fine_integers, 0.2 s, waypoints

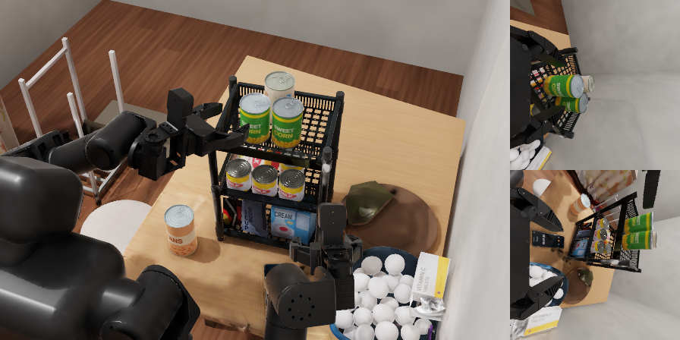R 373 -436 308, 76 31 -57, 39 -92 1, 94. L 533 -185 447, 88 -44 -18, -45 -89 0, 86. Camera -389 -563 1337, 64 23 -73, 34 -94 0
37325,-43637,30848,-25877,-5408,-13498,9440,53262,-18506,44682,21476,-5067,17982,8562

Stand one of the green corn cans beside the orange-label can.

37325,-43637,30848,-25877,-5408,-13498,9440,57306,-20393,43560,21498,-5033,17976,8614
